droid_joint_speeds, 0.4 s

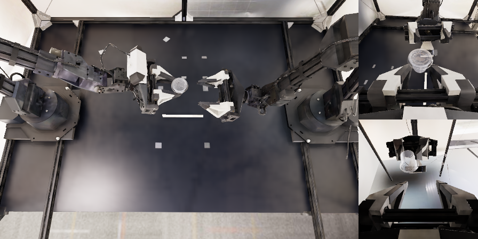R joints -5 18 59 -8 -99 -177, 1 -50 198, -6 93 37, -100 -8 3, 58. L joints 0 -7 48 -14 -21 11, 25 20 180, 10 -93 -36, -99 -10 0, 32. Camera -265 8 766, 31 1 -95, 1 -100 0

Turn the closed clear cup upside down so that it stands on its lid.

[0.01, 0.11, -0.09, 0.00, -0.07, -0.03, 0.00, -0.11, -0.03, 0.00, -0.24, 0.02, 0.21, 0.63]
